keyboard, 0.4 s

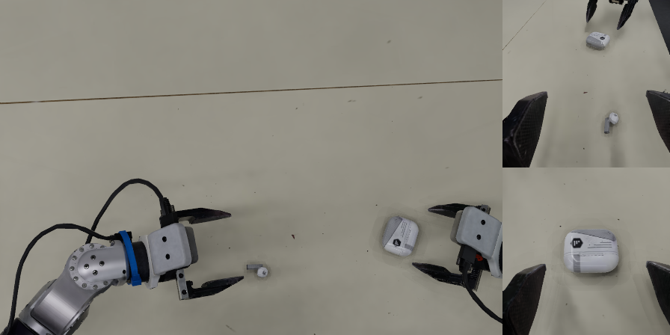R 246 897 162, -74 62 27, 35 1 94, 74. L -29 825 137, 92 34 21, 20 6 -98, 74. Camera 940, 0 96 28, 100 0 0

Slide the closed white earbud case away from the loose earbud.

R> d7 r11 s2 z2
